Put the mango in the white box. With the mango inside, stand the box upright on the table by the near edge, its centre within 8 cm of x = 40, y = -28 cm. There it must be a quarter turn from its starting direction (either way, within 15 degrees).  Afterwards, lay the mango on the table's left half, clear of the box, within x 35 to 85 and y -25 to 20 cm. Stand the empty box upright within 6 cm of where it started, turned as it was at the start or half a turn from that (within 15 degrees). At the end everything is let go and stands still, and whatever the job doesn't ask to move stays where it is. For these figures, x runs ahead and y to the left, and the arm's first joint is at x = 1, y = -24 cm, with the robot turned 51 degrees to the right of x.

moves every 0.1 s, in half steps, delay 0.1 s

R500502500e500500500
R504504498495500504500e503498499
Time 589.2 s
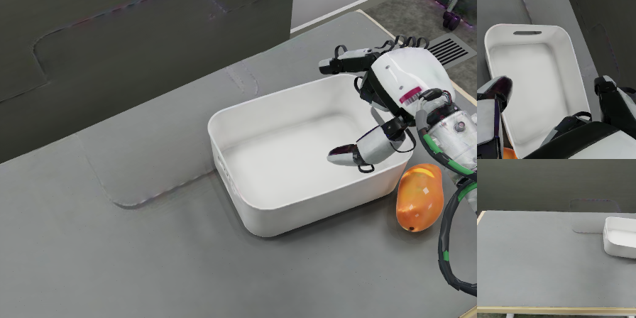C550 R533641389440569540493446584095e607638285

R506510494488500507500e508494498
R510516495485498509500e513490499
R513518491481498511500e517486499
R522524492475500513500e521482497
R520526487470498517500e524480496
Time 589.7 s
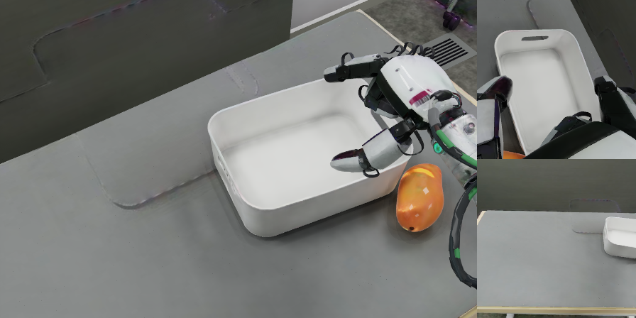C550 R535644388433568530497457590095e609636284

R525526487466500519500e527476496
R529526485463502521500e528472497
R530524483460502525500e529470495
R530522483457502527500e530466498
R534520484454504527500e532462499
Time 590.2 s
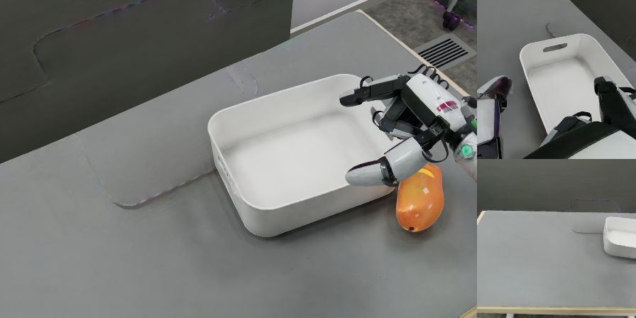C550 R540649384418556509504489599095e616629283

R534516484453506529500e530460498
R536514485451510532500e530458498
R536508485448512536500e527456498
R536506488448512536500e529450502
R537502490446514536500e527448506
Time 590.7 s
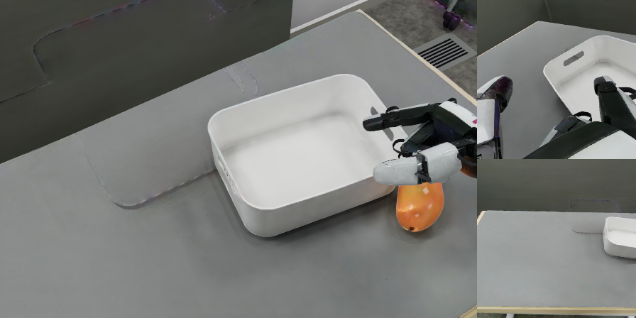C550 R548650380403526497507536593095e624619283

R539498494441518540500e525446506
R538496496442520539500e522444507
R538494500444522540500e520442510
R536496504444522540500e516442515
R536498507444524540500e513442518
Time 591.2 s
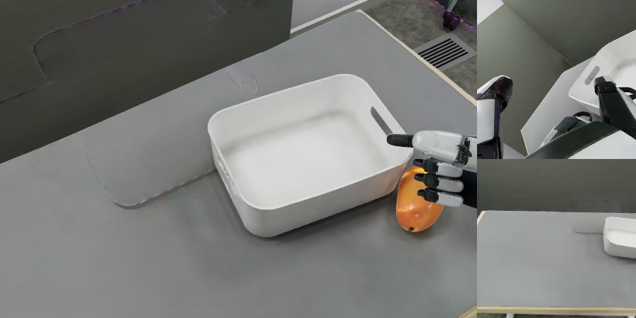C550 R557648380402486513497579561095e629605286

R533498507442526539500e510442518
R533500507442528539500e507444519
R529502507442528539500e503444521
R526508507443530537500e499446523
R523510505444530535500e497448524
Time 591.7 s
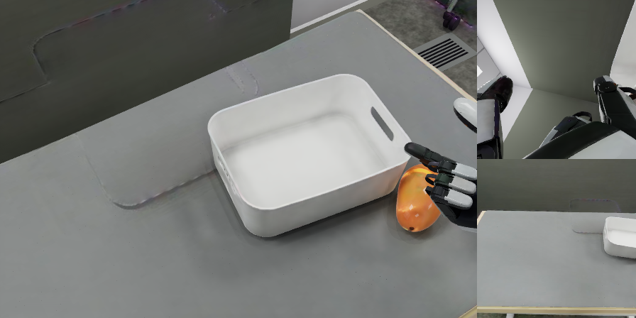C550 R566646383422466553471594517095e631591290

R521514501444532535500e494452525
R519516500444532535500e493454526
R513518499445530534500e489458528
R509520497446530532500e489462528
R505522492449530531500e487466527
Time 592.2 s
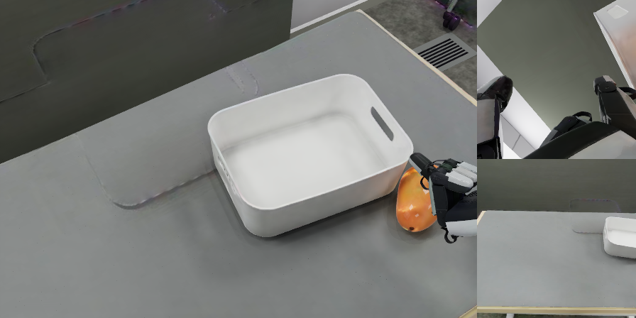C550 R571649385456481588439578485095e629580297

R502522489450530530500e485468526
R500522486451530528500e484470528
R495518485456528529500e485474526
R494520484457526527500e484480525
R492520483459524523500e484482525
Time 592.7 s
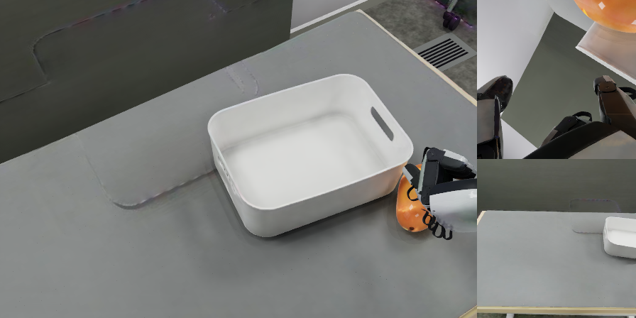C550 R572655382485515598414547479095e626573303

R491516485463522521500e485484524
R489514484465520521500e486488522
R490510486471518519500e488490519
R489510488475516517500e489492517
R490510489476516515500e490494515
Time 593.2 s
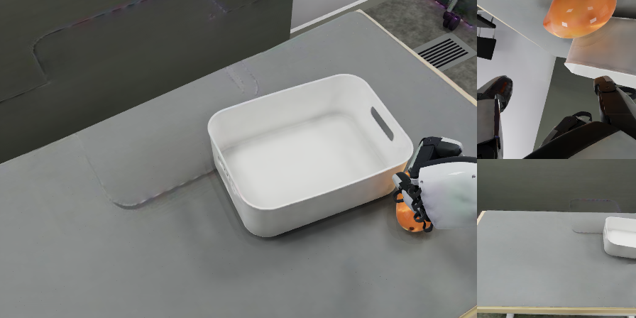C550 R569658379498544590404523487095e623569309

R490506489480512513500e491494513
R493504493485508509500e494496510
R493504496488506507500e496496507
R496500500495504504500e497498505
Re499498502
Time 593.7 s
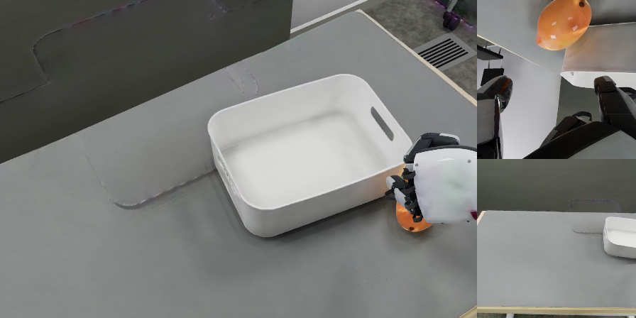C550 R568659377502556582401512494095e621569311

hold
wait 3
R500530504
R501560510
R503572509
R505570510
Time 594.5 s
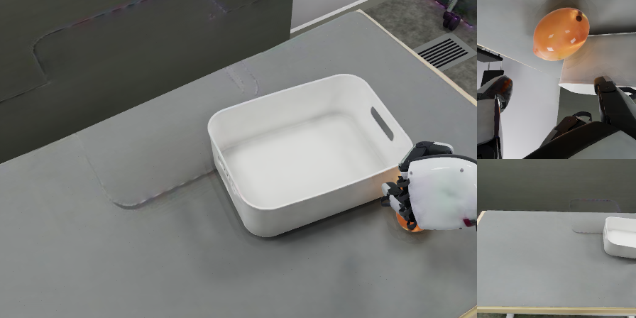C550 R568667379502556583401512494095e619573316

R504572512
R503572509
R502552504
R502534501
R502516501498498499460
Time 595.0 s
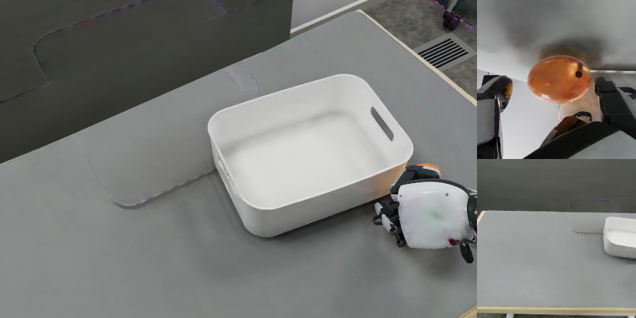C550 R568681381502557582401512495095e612583326

R501506498498498499460
R500500500500500500460
R499500502500500500460
R499500502500500500460
R499498502500500500460
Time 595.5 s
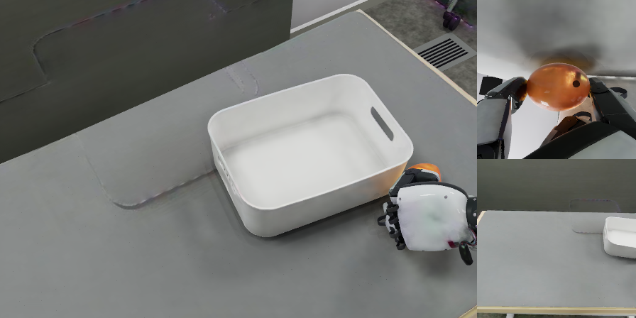C550 R569683381502557582401512494066e611584327

R500500500500500500460
R510470492
R518442483
R517414499503504502490
R509408504
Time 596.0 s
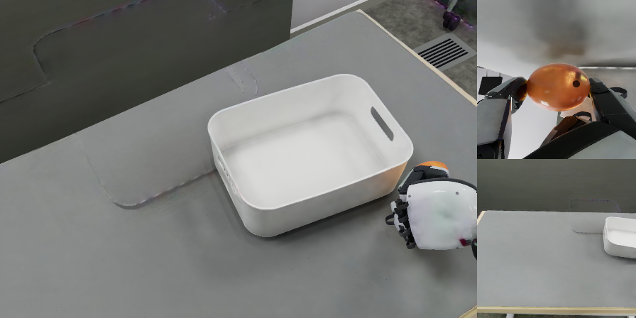C550 R570676378502559581401512493066e617580321

R497406508
R491406511
R467420522
R446434532
R461464520
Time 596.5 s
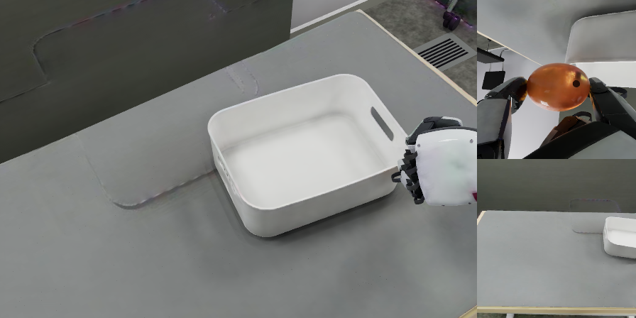C550 R567655381503558581401511495066e620568312

R487486509
R504502500
hold
hold
R491502511501516498490
R477504521501532498490
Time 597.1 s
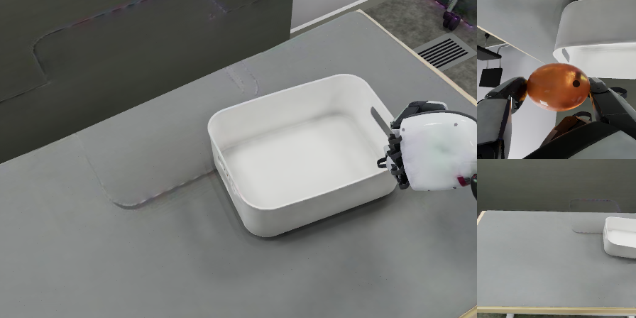C550 R563652384504558582401512497066e619567312

R463500521502536501490
R461502520502536501490
R459502519499536502490
R459502519499536502490
R461502520500536500490
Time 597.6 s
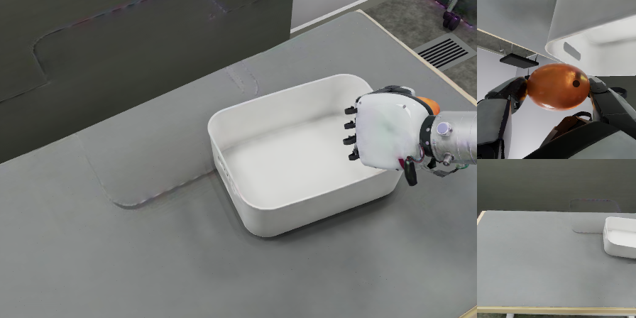C550 R557653390531557576405513530066e620574314

R458500521501538503490
R456496524502538501490
R458496525502536501490e423502583
R462496526503534499490
R468502524502534494490
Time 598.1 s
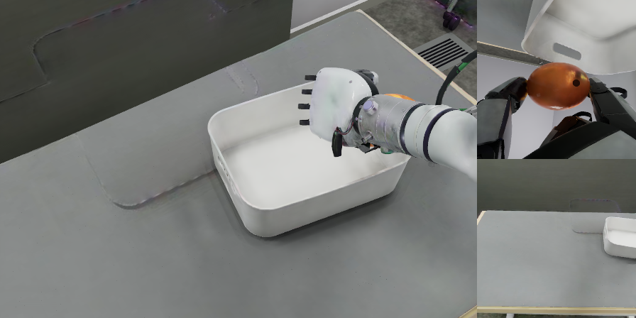C550 R548654396554559560422511561066e610588328

R469502525502536494490
R468502527503536495490
R470502528502536497490
R469500530502536497490
R466502531504538498490
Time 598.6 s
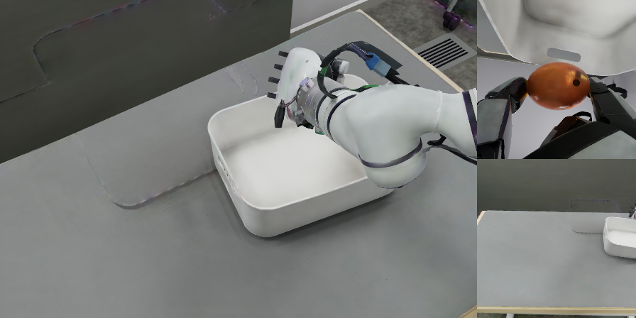C550 R540656401572558538446513583066e582584342

R466506531503538499490
R474532522503526499490
R486556515503516499490
R494574506499510497490
R496576502
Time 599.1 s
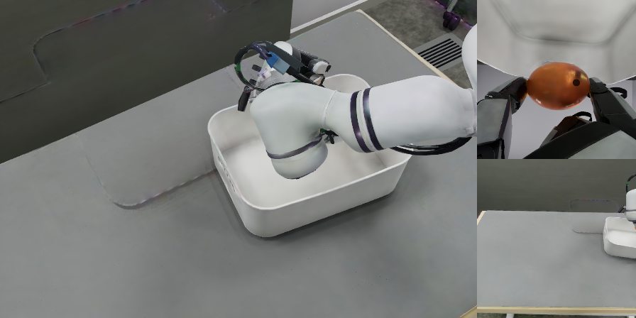C550 R534664406580557520468512594066e559588343

R499576502
R503576499
R503548499
R501528498
R499520502
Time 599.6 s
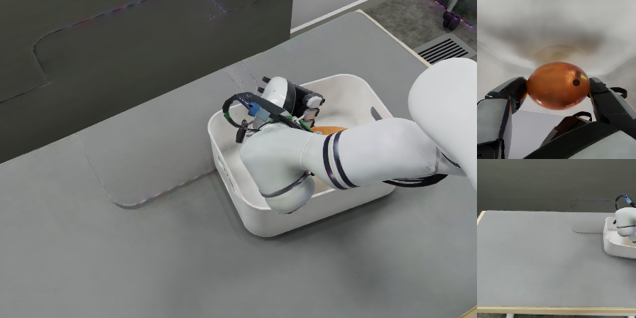C550 R534679406580557519469512594065e553598341

R498516499500500500526
R500506500500500500526
R497500501500498500522
R497500501500498500513
R498500499500500500508
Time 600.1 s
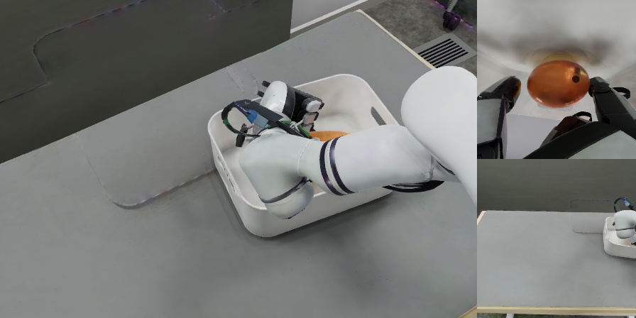C550 R534681407580557519469512594079e552599341

R500500500500500500506
R500500500500500500505
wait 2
R500464500
R500428500
R492408512501500506496
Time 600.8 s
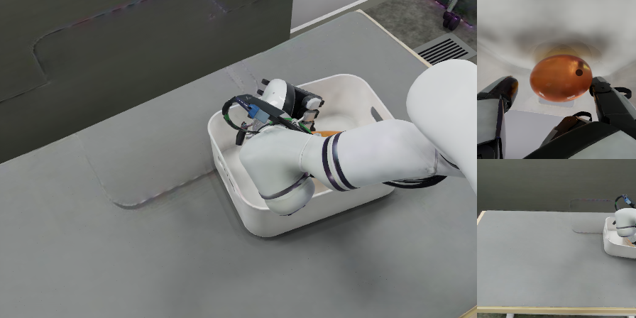C550 R534677406581556519469513594083e554597341

R484412514498498511500
R469424533497496519477
R457438548496494528479
R470466535497496519486
R489486514500500507495
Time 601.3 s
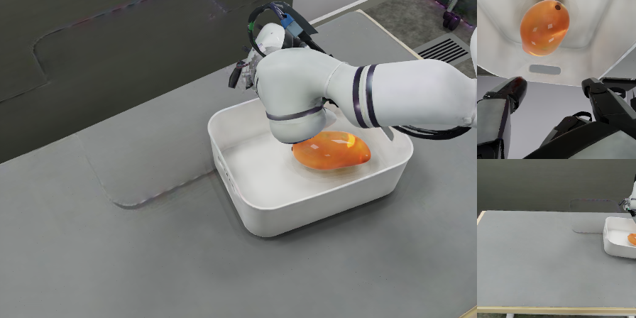C550 R529659413572566521464511593065e561586343

hold
hold
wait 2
R490502512497496515500
R479504525494492527500
R478504534494490532493
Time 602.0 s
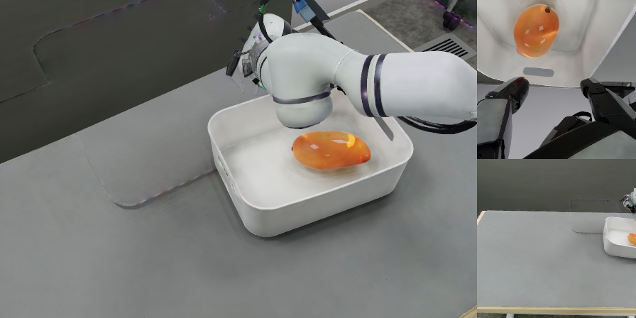C550 R526659415566572521461509592063e563586344

R474502533494490534493
R477506533494490534492
R479510532493490533495
R488526523496494521500
R497534515499498509500
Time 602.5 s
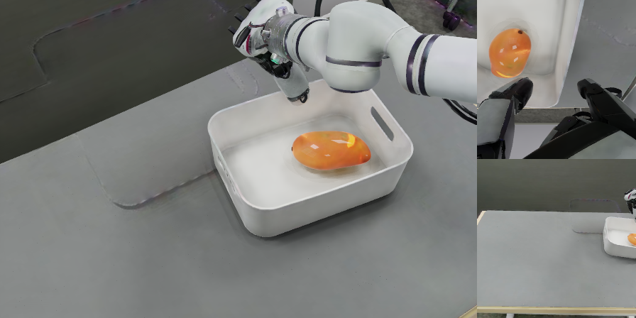C550 R520661423541589521452501588054e572587344

R501540503
R498530503501498503500
R499526502
R500522500499498502500e493502500
R500518500e490498501
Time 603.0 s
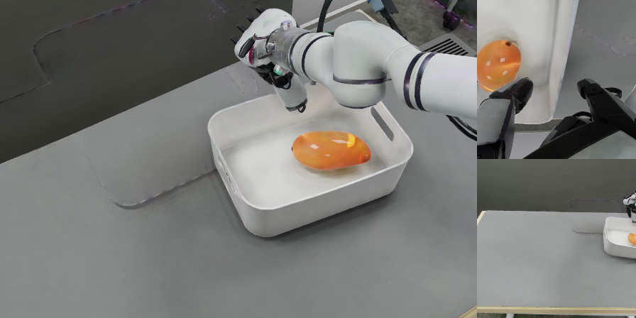C550 R519669424537591521451500587054e571592344

R502508504
R501510503
R500514500
R501516498
R498510499500500500460
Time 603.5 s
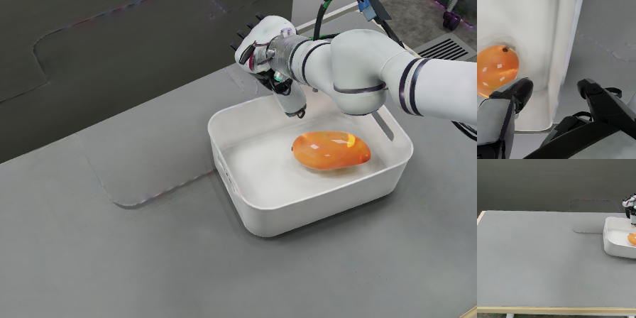C550 R519672425537590521450500587054e570592344

R500506500500500500460
R500500500500500500461
R500500500500500500477
R500500500500500500492
hold
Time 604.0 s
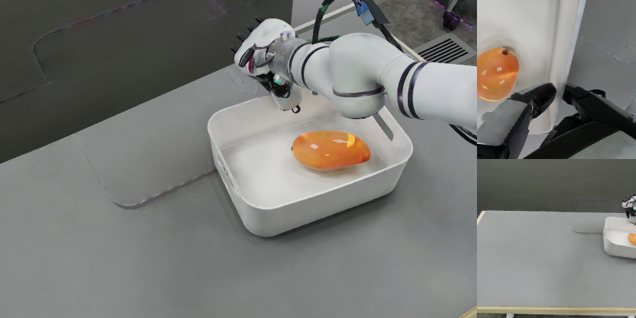C550 R519673425537591521451500587002e570593344

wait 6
R496494495500496500500
R490486489500492500500
R476486475500484500500
R464490463499478502500
R453496451499472502500
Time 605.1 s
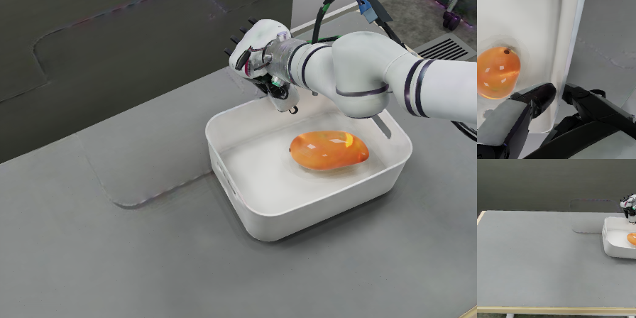C550 R516671421536590524444500583002e572592344

R452498445499468502500
R467498462499480502500
R467498462499480502500
R461496454500474500500
R468498461499478502500
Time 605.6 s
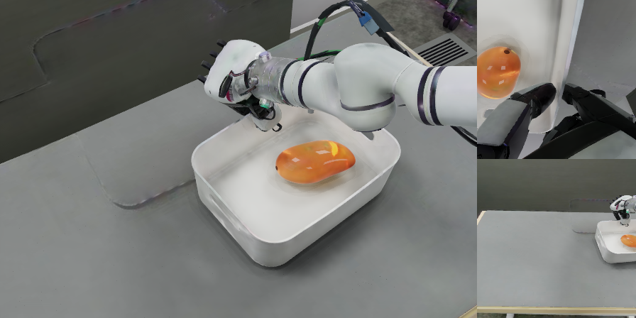C550 R507671410530590531427500568002e576591343

R469498459499478502500
R466498452500474500500
R469498459499480502500
R470498457499480502500
R468498451500474500500
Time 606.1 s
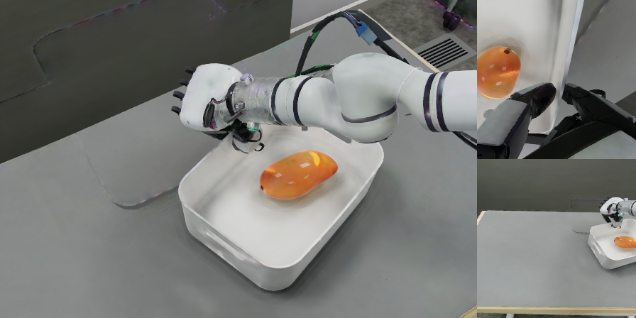C550 R499671400522591536415500553002e577590343

R470500457499478502500
R473498457499478502500
R470498447500474500500
R473500457500480500500
R471498456500478500500
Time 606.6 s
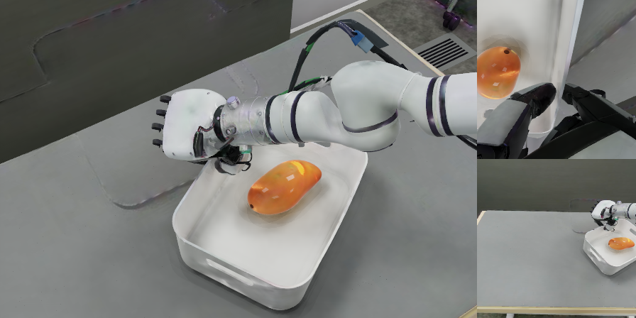C550 R492671388515591540406500534002e577588343

R469498444500472500500
R475498453499478502500
R475498453499478502500
R472498444500474500500
R477498454500478500500
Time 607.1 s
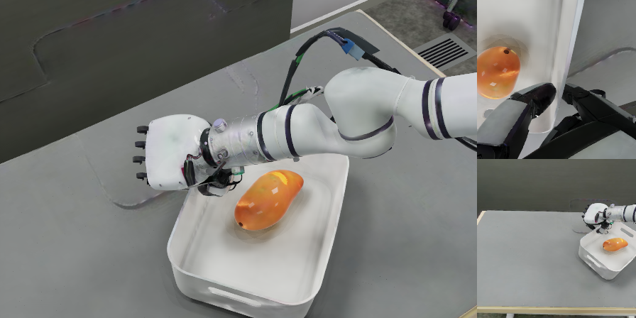C550 R486671377507591542401500515002e576587343

R478498453499478502500
R475498446500474500500
R477498454500480500500
R479498451499478502500
R477498443500472500500
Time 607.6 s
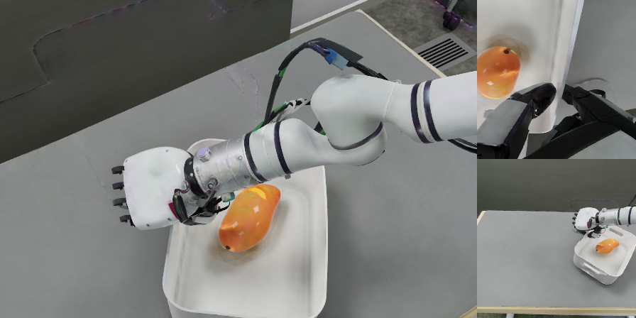C550 R481671365498591542400500495002e573586344

R483500453500478500500
R481498455499478502500
R479498444499472502500
R484498454498480499500
R489498455500480500500
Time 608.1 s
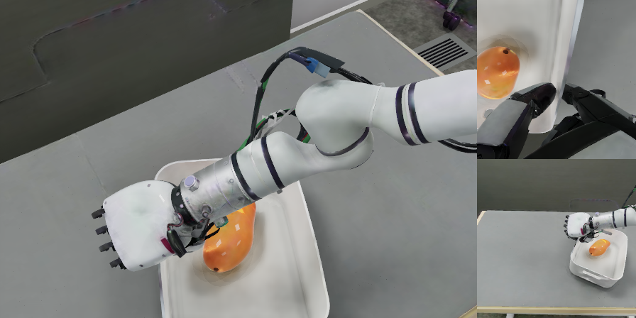C550 R476671352489591541403500474002e569586344

R484498444502472501500
R482502432497468501500
R484504440498472499500
R490510463500482500500
R493512474500488500500
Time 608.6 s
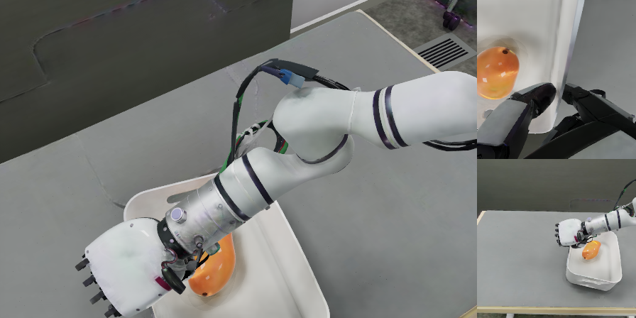C550 R472671339480591538412500453002e564585344

R497508491500496500530
R498502496499498502530
R499502497497500501523
R501500498498502499514
R500500500500500500509
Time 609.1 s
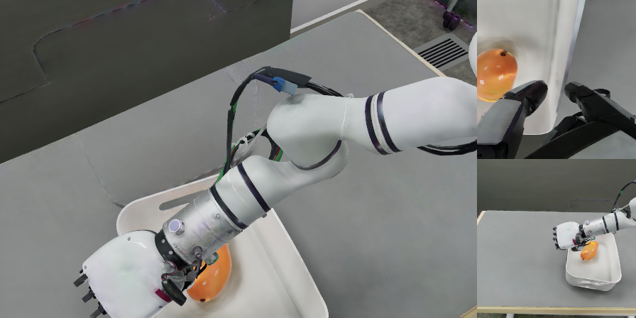C550 R472673337479591537413500450020e563587344

R500500500500500500507
R500500500500500500506
R500500500500500500505
hold
R504460505498502499520
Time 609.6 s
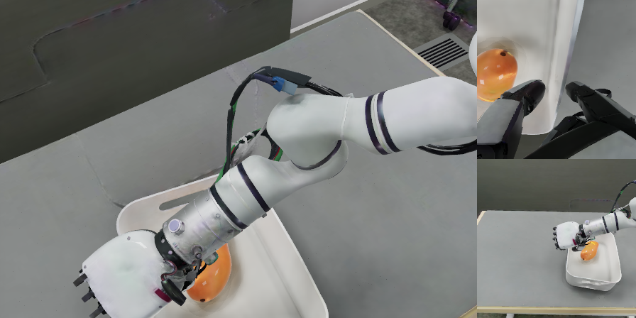C550 R472673337479591537413500450024e563585344

R507418507498504499520
R521408535497514501540
R541426555496522500540
R532462542498514499540
R509484513500504500528
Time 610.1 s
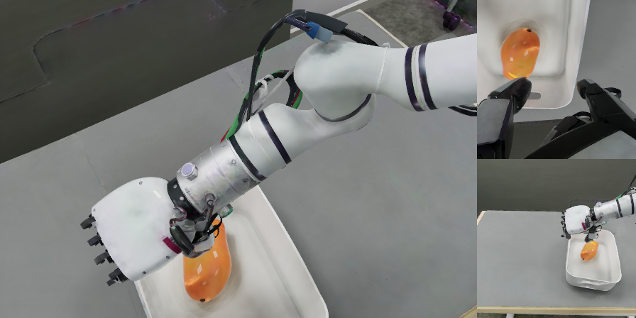C550 R477657344485592535408500460060e570576343

R502500497500500500518
R500500500502498501511
R500500500500500500508
R500500500500500500506
R499500502500500500505
